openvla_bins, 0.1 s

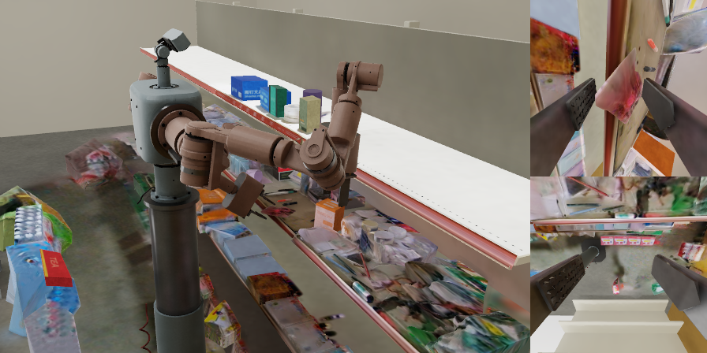R 185 50 1438, -2 94 34, 37 32 -87, 82. L 8 129 2102, 68 44 59, 53 -85 2, 57. Camera 852, 0 -94 -34

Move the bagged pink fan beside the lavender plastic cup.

128 128 128 128 128 128 254 127 128 128 127 127 127 159
